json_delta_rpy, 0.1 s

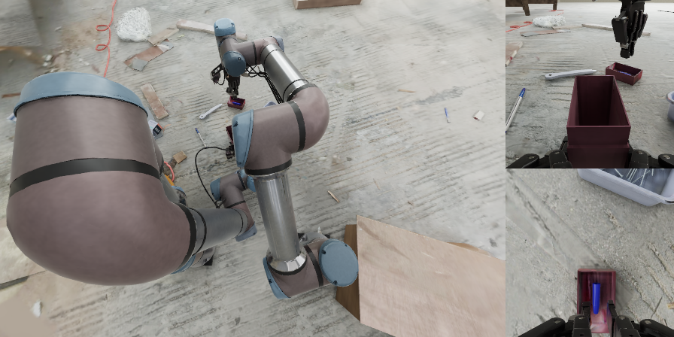R 738 133 76, 0 0 -100, -96 27 0, 20. L 460 104 60, 76 35 -54, 41 -91 0, 54. Camera 79 -3 754, 34 4 -94, 5 -100 -2

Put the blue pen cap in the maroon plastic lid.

{"left": {"grip": 0.16}}
